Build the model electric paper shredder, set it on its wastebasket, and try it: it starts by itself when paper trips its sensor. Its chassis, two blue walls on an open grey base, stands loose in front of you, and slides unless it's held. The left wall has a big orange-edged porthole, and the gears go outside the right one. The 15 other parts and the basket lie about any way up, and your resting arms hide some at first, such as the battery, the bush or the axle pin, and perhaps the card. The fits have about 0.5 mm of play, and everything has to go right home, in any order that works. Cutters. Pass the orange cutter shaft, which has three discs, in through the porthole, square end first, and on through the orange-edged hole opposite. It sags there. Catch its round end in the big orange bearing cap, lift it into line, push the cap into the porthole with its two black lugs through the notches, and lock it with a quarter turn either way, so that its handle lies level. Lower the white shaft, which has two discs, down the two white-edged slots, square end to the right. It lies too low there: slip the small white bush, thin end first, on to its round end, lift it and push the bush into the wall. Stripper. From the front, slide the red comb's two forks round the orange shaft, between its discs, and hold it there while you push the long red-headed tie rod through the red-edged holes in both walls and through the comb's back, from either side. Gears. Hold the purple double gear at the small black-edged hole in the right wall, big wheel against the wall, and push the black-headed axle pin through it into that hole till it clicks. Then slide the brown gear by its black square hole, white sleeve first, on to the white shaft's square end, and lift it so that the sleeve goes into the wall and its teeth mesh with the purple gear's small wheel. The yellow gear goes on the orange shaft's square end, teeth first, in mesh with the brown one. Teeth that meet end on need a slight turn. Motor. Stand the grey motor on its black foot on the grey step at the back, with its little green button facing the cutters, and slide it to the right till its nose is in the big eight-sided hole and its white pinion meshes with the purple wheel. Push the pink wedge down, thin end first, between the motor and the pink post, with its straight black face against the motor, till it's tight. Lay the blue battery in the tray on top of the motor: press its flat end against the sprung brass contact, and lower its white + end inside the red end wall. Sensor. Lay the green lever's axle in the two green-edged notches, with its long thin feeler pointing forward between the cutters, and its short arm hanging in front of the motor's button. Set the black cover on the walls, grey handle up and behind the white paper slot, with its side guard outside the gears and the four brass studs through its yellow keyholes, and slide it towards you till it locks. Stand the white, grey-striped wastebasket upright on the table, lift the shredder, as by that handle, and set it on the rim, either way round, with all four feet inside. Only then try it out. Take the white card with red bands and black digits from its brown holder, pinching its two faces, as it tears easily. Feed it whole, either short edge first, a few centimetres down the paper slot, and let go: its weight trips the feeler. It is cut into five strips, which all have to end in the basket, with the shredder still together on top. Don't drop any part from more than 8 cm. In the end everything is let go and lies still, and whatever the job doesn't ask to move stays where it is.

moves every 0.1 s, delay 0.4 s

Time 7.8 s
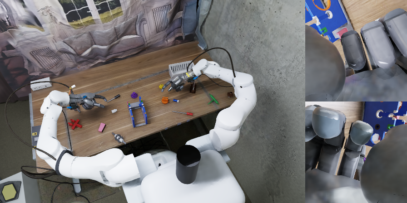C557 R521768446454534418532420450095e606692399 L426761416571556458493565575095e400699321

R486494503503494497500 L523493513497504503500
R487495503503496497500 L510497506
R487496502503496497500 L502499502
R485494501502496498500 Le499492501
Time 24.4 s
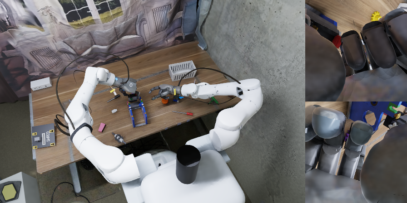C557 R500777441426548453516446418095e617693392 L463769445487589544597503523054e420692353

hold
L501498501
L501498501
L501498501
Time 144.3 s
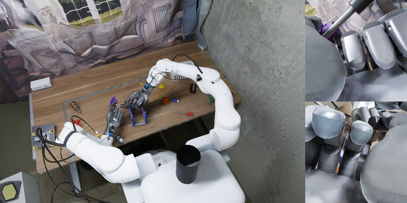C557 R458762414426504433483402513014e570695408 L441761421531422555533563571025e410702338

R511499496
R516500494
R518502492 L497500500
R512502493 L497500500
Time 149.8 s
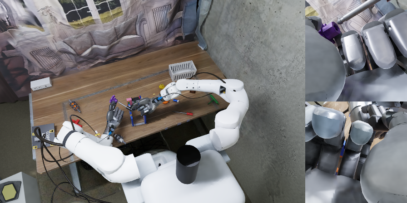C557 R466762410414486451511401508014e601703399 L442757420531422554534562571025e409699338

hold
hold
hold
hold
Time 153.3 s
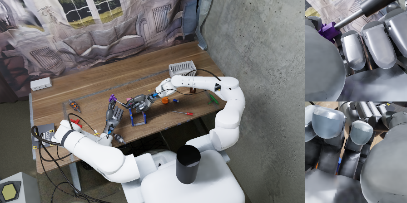C557 R459759413413487452511401508014e595702402 L441754420531422555533563571025e408696338

R493497503
R492496504
R491494505
R491494505 L503499499
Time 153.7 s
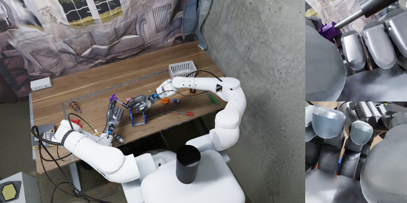C557 R460759413413486453512401507014e596703402 L442754420531422554533562571025e408696338

R491494505 L503499499
R491494505 L503499499
R491494505 L503499499
R491494505 L503499499
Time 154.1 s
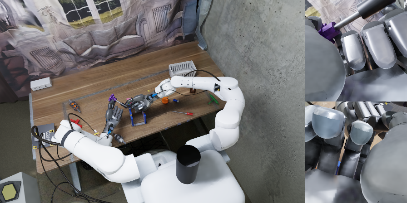C557 R457759414413487453511401507014e593703402 L441755421531422555533563571025e408696338

R492494504 L503499500
R496497502
R499498500
hold
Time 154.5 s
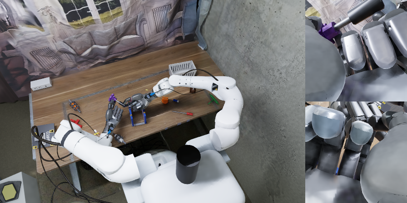C557 R454758416413486453512401507014e591703403 L442754420531422554533562571025e408696338

hold
hold
hold
hold
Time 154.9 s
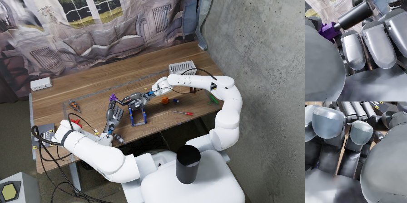C557 R453757416413486453512401507014e590702404 L442754420531422554534562571025e408696338

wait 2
L499500500500499501522
L498500500500499501522
L498501500500500500517
R500502501 L500499499
R500502502
R500502502
R500502501 L499502497
L498505495
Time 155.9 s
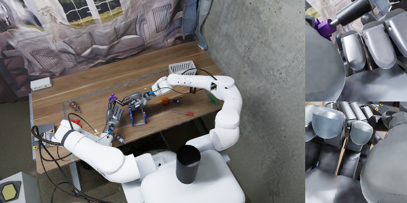C557 R453757416413485453513401507014e590702404 L442754421531422554533562571041e408696338

L496510493
L495512492
L497509494
L497508495
L497507495
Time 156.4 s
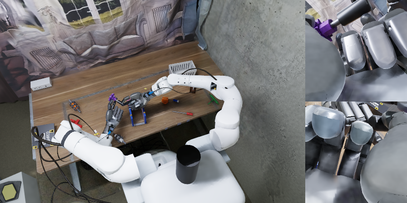C557 R453757416413486453512401507014e590702404 L441756419531422554533562571041e408698337

L497507495
L497506496
L497506496
L497506496
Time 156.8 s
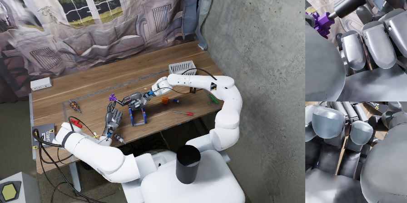C557 R453757416413486453512401507014e590702404 L440759417531422554533562571041e408700336

L498505497
L499503499
hold
hold
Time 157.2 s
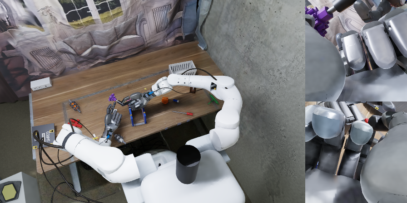C557 R453757416413486453512401507014e590702404 L439761415531422554533562571041e409702336

hold
hold
hold
hold
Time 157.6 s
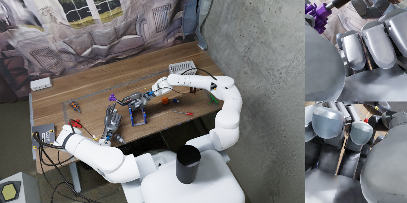C557 R453757416413486453512401507014e590702403 L438762415531422554533562571041e409703335

hold
R512497506502498500490 L488500507499493497540
R523495512505496499490 L475501514498487494540
R531491519508496499490 L473501514498486492533
R531487519509495499490 L475501510498488492516
R531485517509495500490 L477502509498489493507
R531486517509495500490 L477503507498489493500
R533490517510494499490 L477503506498489493500e495508486
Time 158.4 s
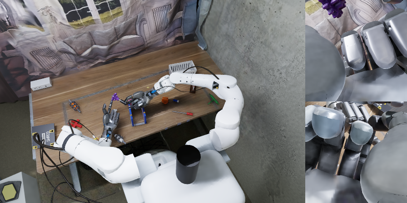C557 R460756420415490448511401501014e594699403 L431762419518421559527562574086e408703334

R533491518510494499490 L477504506498489493500e495509484
R522493512506496499490 L482504502499492495500
R522499512507496499490 L483505501499492495500
R528504513509494498490 L479506501498490493500
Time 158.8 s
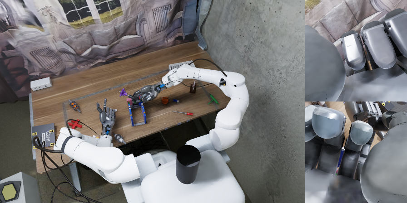C557 R473752426420499440511401488014e600694402 L422763423502422563522561576092e407705332

R534506519510495497490 L476504503498489492500
R531510517510494497490e510500494 L477504502499489492500e497509486
R529515516511494497490e508503495 L478505501499490491500e497511485
R527517515510494497490 L476509497498489491500
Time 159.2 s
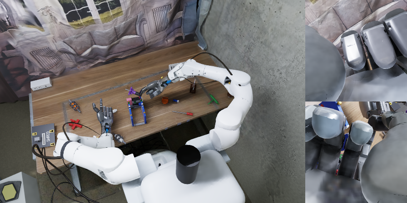C557 R483752431425508435510403477014e604691400 L413765424487424563517561577092e406707328

R525521513509494496490 L477509497498489491500
R523526512509494495490 L480506499499490491500
R523528512509494495490 L480506499499490491500e499507492
R515518507505497497490 L486504499499494495500e499508490
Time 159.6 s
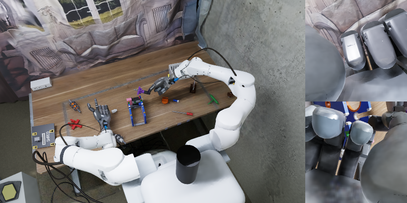C557 R495758437432522430508408462014e608691399 L404767424469428562513561578092e406709325

R512520505505497497490 L487506496499493494500
R513527507508495496490 L485510493499492492500
R516534508508494495490 L484507495500491491500
R511524503504496497490 L489504497500494494500
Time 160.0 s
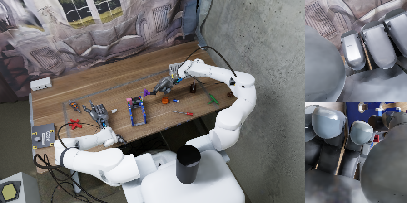C557 R503768442439535429506412452014e608692398 L397768424455432558509561579092e406711324

R508524503505497497490 L488504498500493494500
R507530505507495496490 L484508495500491491500e500506494
R507531504507495496490 L486506496500491491500e500507493
R504530502506496496490 L484510492500489488500
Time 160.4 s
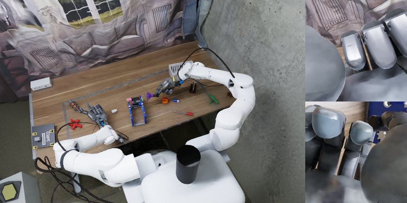C557 R508778444446545429505417444014e607694398 L391771422442438553507561579092e406712322

R501530502507496496490 L483513491500488486500
R492519498504497498490e492513501 L483511492501487485500
R486508495e493510501 L483510492502487485500
R489500498 L487509493503488485500
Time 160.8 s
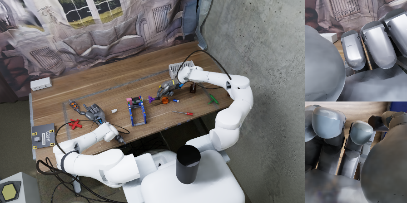C557 R510789446454555431505424436014e605698399 L385775420427447544505560580093e406713321

R495498500 L488510493503488485500
L491510494503488485500
L492509495503488484500
L495508496503488484500
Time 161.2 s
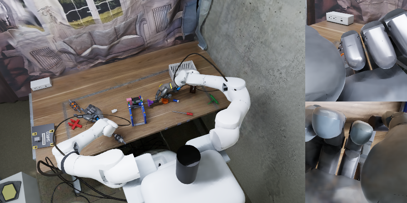C557 R506794445457559431506426433014e602701399 L379780416411465529503558581093e405713321

L496506497504488485500e500502497
L499505499505489485500e500503497
L503507499506489483500
L504506500506489483500
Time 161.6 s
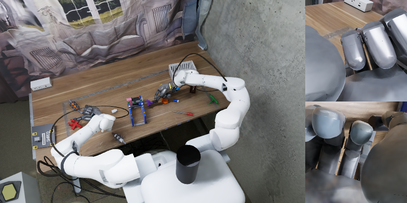C557 R506794445457559431506426433014e602701399 L376785413402486511502555584093e405713320

L503503502506489484500
L505502504506490485500
L507501505507490485500
L508499507507490484500
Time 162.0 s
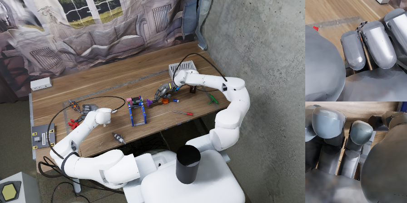C557 R506794445457559431505426433014e602701399 L378788413401511493499548588093e405713320

L509497508507490484500
L509494511508489485500
L511494512508489485500
L513494513508490485500
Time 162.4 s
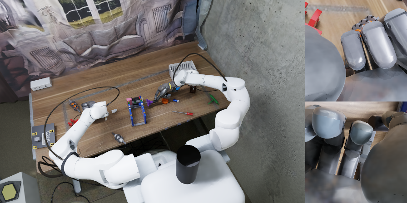C557 R506794445457559431505426433014e602701399 L381789414408534481496540591093e404712320

L514493514508491484500
L514491515508491485500
L511490514507492488500
L510492512506494491500
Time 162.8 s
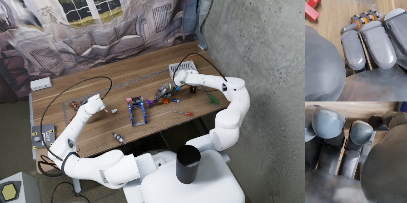C557 R506794445457559431505426433014e602701399 L385787418420553473491533594093e404711321

L509494509504496492500
L508495508503497493500
L506495507503497495500
L505495507503497496500
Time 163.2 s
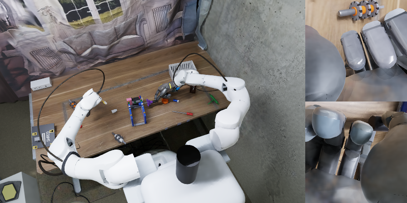C557 R506794445457559431505426433014e602701399 L390784423433569471485526595093e404711321

L506496506503497496500
L506497506502498495500
L506497505502498496500
L503497504
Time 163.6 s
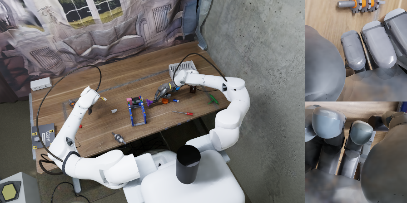C557 R506794445457559432505426433014e602701399 L392782425440575471483524596093e404711322

L503498502
L503500501
L503500501
L502500501
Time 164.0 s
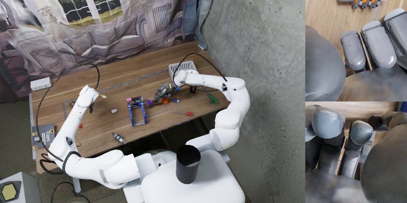C557 R506794445457559432505426433014e602701399 L393781427445578471480522596093e405711322

hold
L509494508503497493500
L516488516506493486500
L516482521508490484500
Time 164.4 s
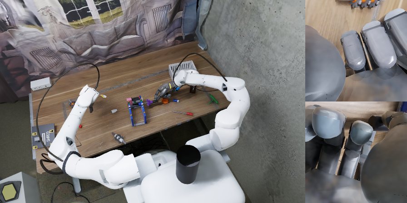C557 R506794445457559432505426433014e602701399 L394781427445578471481522596093e405711322

L516481521508489485500
L518481521508489485500
L519481521507490484500
L519481521506490484500
L520480522506489484500
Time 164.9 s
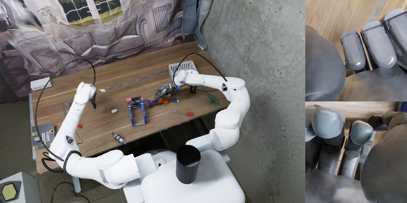C557 R506794445457559432505426433014e602701399 L401775433466590473473518595093e406711324

L523480522505489483500
L524481521504490483500
L526482520503490483500
L528481520503490484500
